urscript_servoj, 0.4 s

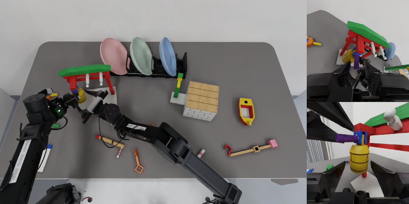R joints 54 156 112 49 -7 -1, 402 302 109, 50 86 7, 87 -50 1, 73. L joints 10 67 46 -13 21 -24, 367 305 186, 82 -19 -55, 14 -85 51, 36. Camera -3 -9 880, 45 -1 -89, 0 -100 1
servoj([0.9445, 2.7155, 1.9517, 0.8595, -0.1288, -0.0230]) # right
rq_move(38) # right
servoj([0.1747, 1.1611, 0.7989, -0.2223, 0.3662, -0.4251]) # left
rq_move(149) # left

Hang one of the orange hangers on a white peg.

servoj([0.9402, 2.6186, 1.7598, 0.9791, -0.1275, -0.0175]) # right
rq_move(36) # right
servoj([0.2237, 1.0714, 0.8061, -0.3374, 0.4084, -0.3971]) # left
rq_move(148) # left
